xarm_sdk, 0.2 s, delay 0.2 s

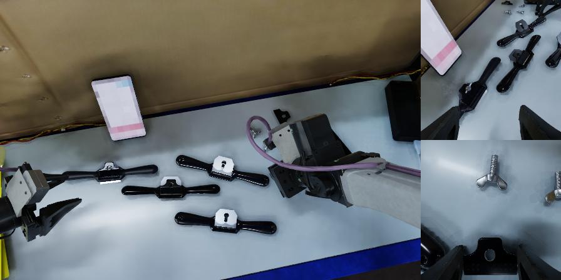R 336 -154 14, 39 14 -91, 33 -94 0, 43. L 344 272 110, 35 -83 -44, -92 -40 1, 49. Camera 112 50 739, 41 -8 -91, -19 -98 0
right.set_servo_cartesian([335.7, -154.4, 14.4, -179.8, -24.5, 19.2])
right.set_gripper_position(411)
left.set_servo_cartesian([344.4, 272.0, 110.3, 179.1, -64.2, -65.8])
left.set_gripper_position(468)

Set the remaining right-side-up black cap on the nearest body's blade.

right.set_servo_cartesian([331.7, -149.7, 61.9, -179.8, -23.8, 17.8])
right.set_gripper_position(369)
left.set_servo_cartesian([344.4, 272.0, 110.3, 178.7, -64.2, -65.5])
